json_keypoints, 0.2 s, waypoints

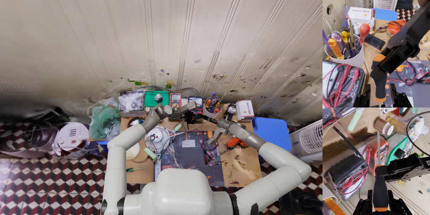R 506 -208 226, 59 62 -52, -3 66 75, 29. L 497 -174 201, 4 -79 -61, -99 -10 6, 38. Camera 34 53 1361, 43 -1 -90, -3 -100 -1
{"right": {"points": [435.5, -282.1, 288.4, 506.7, -224.0, 207.4, 505.2, -191.8, 243.8]}, "left": {"points": [492.2, -78.1, 274.1, 468.8, -176.4, 203.2, 526.1, -170.6, 199.7]}}

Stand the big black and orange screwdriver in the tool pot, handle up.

{"right": {"points": [435.5, -282.1, 288.3, 506.3, -214.5, 218.1, 505.6, -201.2, 233.1]}, "left": {"points": [492.3, -78.1, 274.1, 467.1, -176.5, 203.3, 527.8, -170.5, 199.7]}}
